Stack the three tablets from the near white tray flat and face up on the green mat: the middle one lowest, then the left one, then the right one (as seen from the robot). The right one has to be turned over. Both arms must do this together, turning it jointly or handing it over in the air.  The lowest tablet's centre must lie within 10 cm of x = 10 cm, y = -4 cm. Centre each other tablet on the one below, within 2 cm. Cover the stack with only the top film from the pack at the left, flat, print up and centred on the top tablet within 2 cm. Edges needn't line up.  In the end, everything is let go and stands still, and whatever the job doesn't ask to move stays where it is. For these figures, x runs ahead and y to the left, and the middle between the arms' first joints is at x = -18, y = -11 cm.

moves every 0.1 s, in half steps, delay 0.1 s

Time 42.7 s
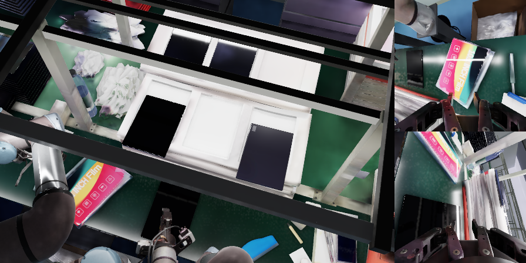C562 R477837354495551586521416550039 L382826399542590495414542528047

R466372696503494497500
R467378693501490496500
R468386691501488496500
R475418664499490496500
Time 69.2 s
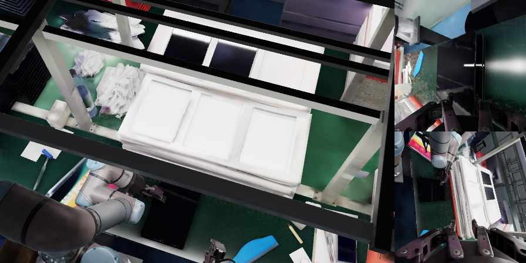C562 R516769308509567573537429560039 L471858369561577481426564522047

L447498518
L464498513
L479496508
L491498505
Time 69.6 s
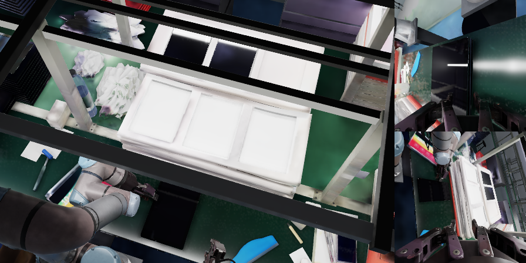C562 R516769308509567573537429560039 L464859371561577481426564522047

L495496504
L499498502
L499498502
L501498502
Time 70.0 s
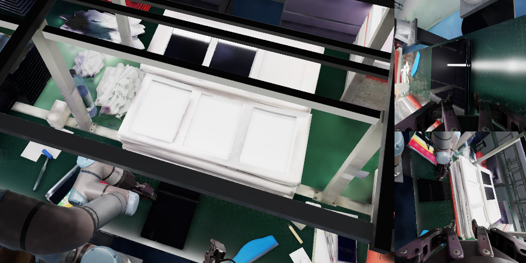C562 R516769308509567573537429560039 L463859371561577481426564522047

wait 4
L491484505
L481468508502500501500
L442466521507504510500
L405468532512508519500
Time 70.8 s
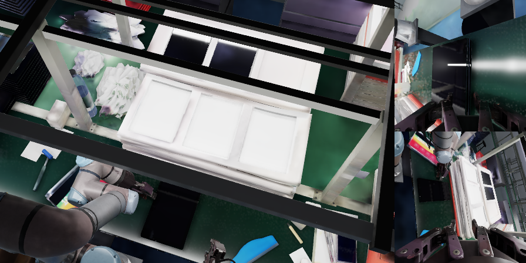C562 R516769308509567573537429560039 L462857372561577481426564522048

L359484546519512530494
L322496554524516539494
L297504560528520546492
L281508562529524550490
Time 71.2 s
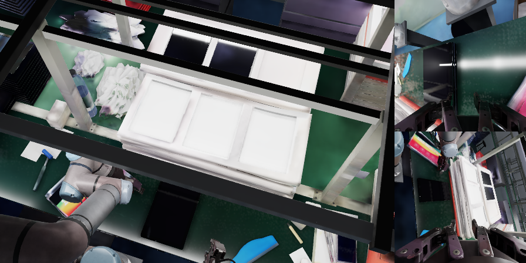C562 R516769308509567573537429560039 L448855377552584485421554530046

L272500563528526552492
L271492563528528552495
L269486564524532553493
L268482562522534554495
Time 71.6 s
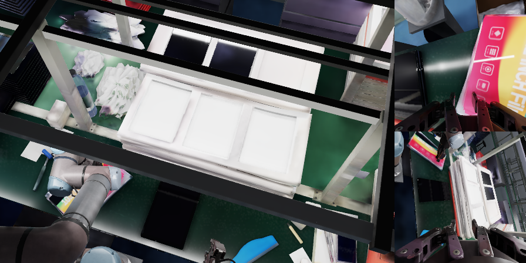C562 R516769308509567573537429560039 L421855385532594492416532544038

L280484559519534551494
L291488553516532547495
L337508540511526538495
L379526529508518529500
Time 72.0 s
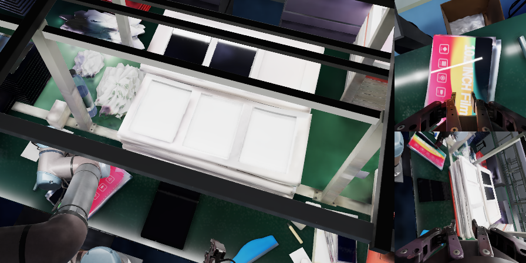C562 R516769308509567573537429560039 L395853393510599498419510557033

L424528518505512517500
L457524509503506510500
L478516504502504506500
L489510499
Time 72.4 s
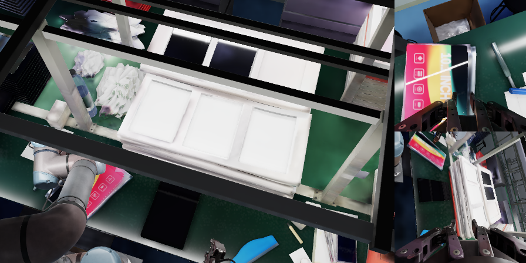C562 R516769308509567573537429560039 L384855396501600500422501562030

L495506497
L497504497
L497504497
hold
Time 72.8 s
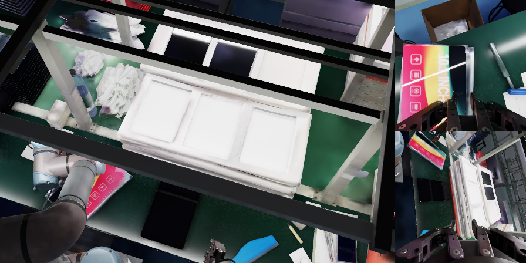C562 R516769308509567573537429560039 L383856396500600501422500563030

hold
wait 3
L501518502
L501536502
L501546502
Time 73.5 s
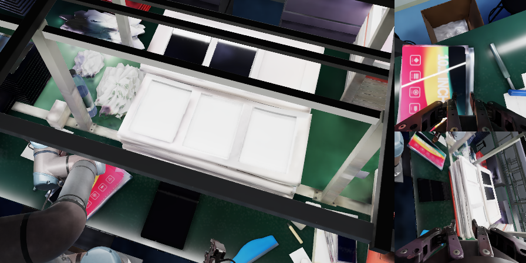C562 R516769308509567573537429560039 L383857395500600500422500563030

L500550500
L500538500500500500470
L500526500500500500470
L500514500500500500470
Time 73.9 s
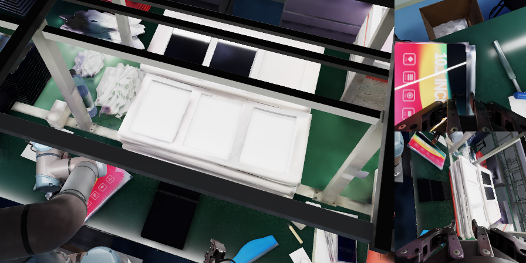C562 R516769308509567573537429560039 L383862396500600500422500563030

L500506500
L500502500500500500479
L500500500500500500492
L500500500500500500492
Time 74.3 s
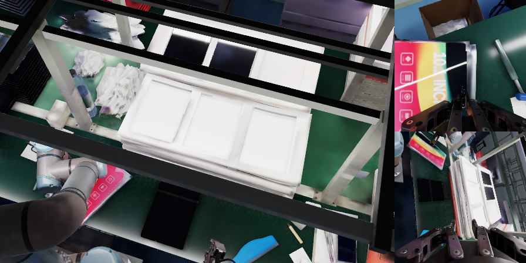C562 R516769308509567573537429560039 L383864395500600500422500563009

L500500500500500500492
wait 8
L505474496
L508448493
L519406486
L528372481500498500492
L550348464500494500492
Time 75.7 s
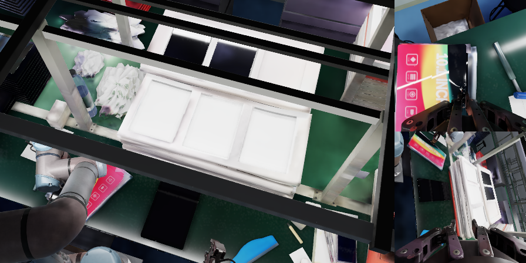C562 R516769308509567573537429560039 L384859394500600500422500563009

L568332449500490500492
L588324430500488500492
L603322418500484500492
L622332412500484500492
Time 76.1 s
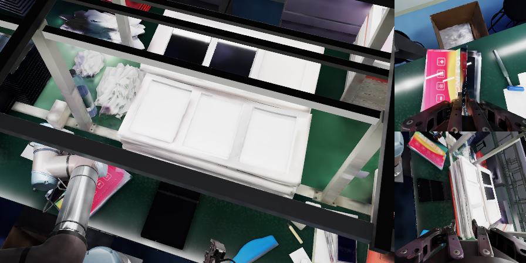C562 R516769308509567573537429560039 L391840389500600499420500560009

L638342409500482500492
L664374414500482500492
L685404419502480499492
L701438426502480499492
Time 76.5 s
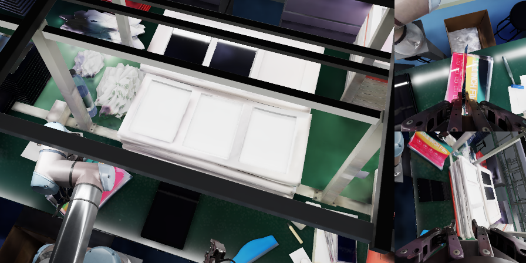C562 R516769308509567573537429560039 L407821379500600499416500554009

L712464434502480499492
L719484438500482500492
L722494441500482500492
L725500442500482500492
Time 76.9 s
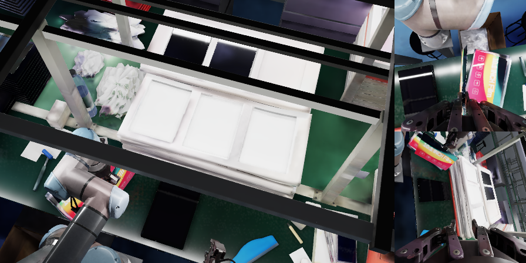C562 R516769308509567573537429560039 L433815371500600500412500547009

L727500442500482500492
L727502442500482500492
L729502441500482500492
L729500443499482498492
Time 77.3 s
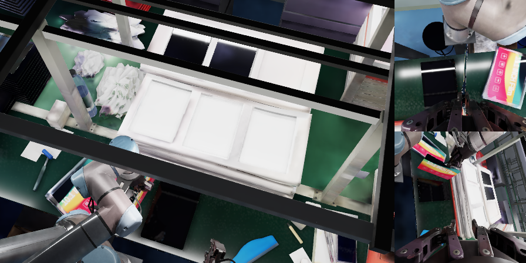C562 R516769308509567573537429560039 L459815365500600500409500541009

L731500442499482498492
L712500448499482498492
L694502451500484500492
L636520466500488500492
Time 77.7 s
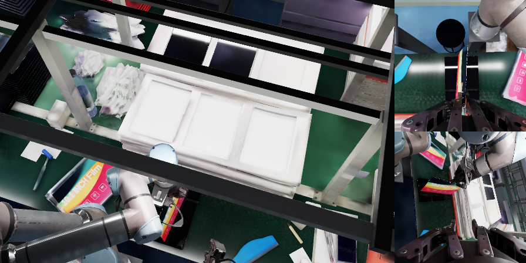C562 R516769308509567573537429560039 L486816359500600500406500534009

L584540480500492500492
L518568497
L466592512
L427612521
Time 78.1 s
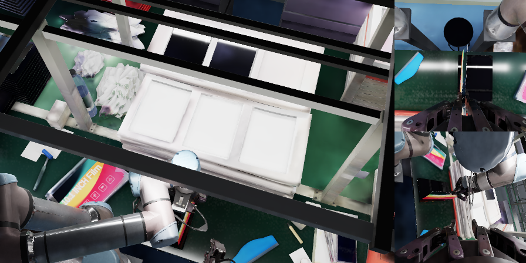C562 R516769308509567573537429560039 L498820356500600500405500530009

L404624528
L391628532
L385632534
L381634535
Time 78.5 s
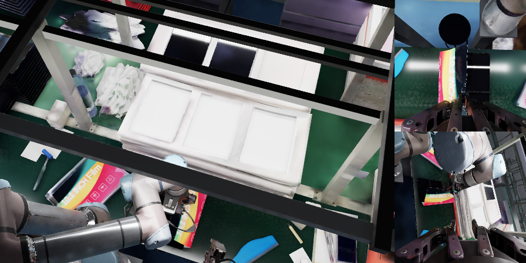C562 R516769308509567573537429560039 L488834359500600500404500529009

L381634535
L387626533
L394620531
L411596524
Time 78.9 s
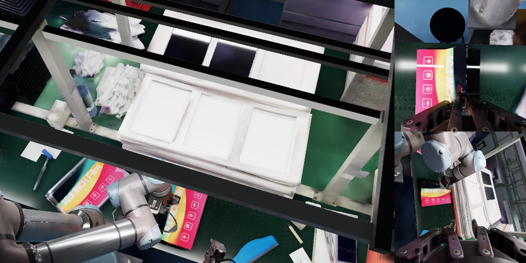C562 R516769308509567573537429560039 L474850363500600500404500529009

L427578520
L450550513
L469530509
L483516505
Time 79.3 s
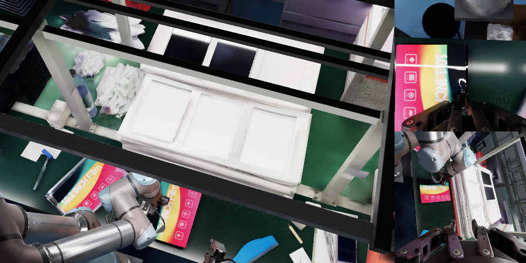C562 R516769308509567573537429560039 L465860366500600500404500529009

L492508502
L496504501
hold
hold
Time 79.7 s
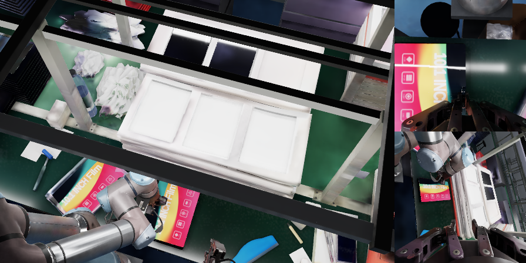C562 R516769308509567573537429560039 L463861366500600500404500529009

hold
hold
L500498500500500500514
L500496500500500500509
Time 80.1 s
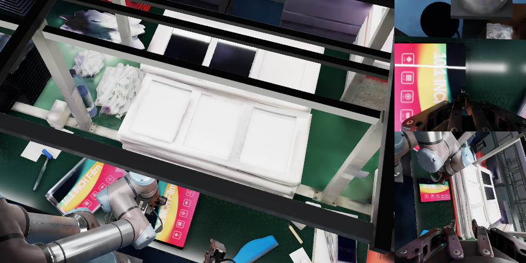C562 R516769308509567573537429560039 L463861366500600500404500529009

L498484501500500500517
L498474501500500500517
L493444504500500500519
L485420506500500500508
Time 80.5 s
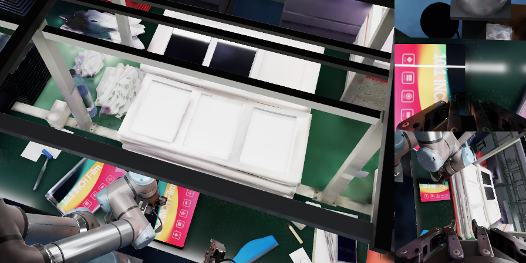C562 R516769308509567573537429560039 L463860366500600500404500529021

L474390510500500500508
L462366513
L460372514
L462384513
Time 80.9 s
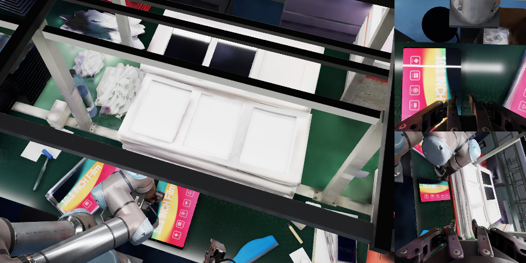C562 R516769308509567573537429560039 L460849367500600499404500529029

L471418508
L483446505
L490470503
L496484501
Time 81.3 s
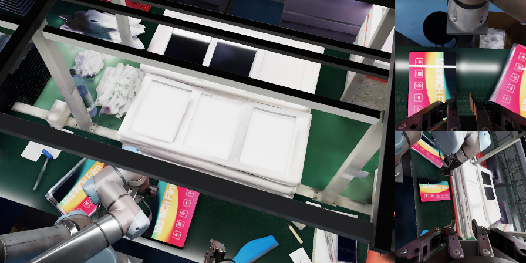C562 R516769308509567573537429560039 L456838369500600499404500529029

L498492501
L501494502
hold
hold
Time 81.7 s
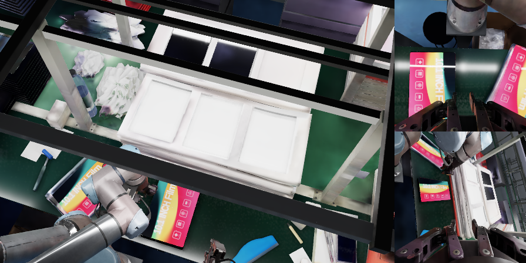C562 R516769308509567573537429560039 L456836369500600499404500529029

hold
hold
hold
hold
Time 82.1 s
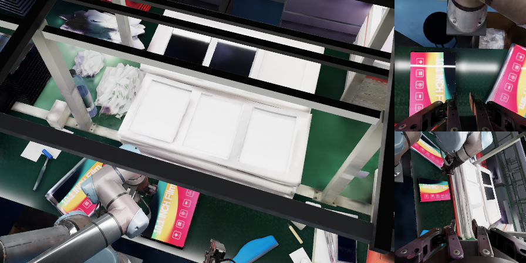C562 R516769308509567573537429560039 L456836369500600500404500529029

hold
hold
hold
hold
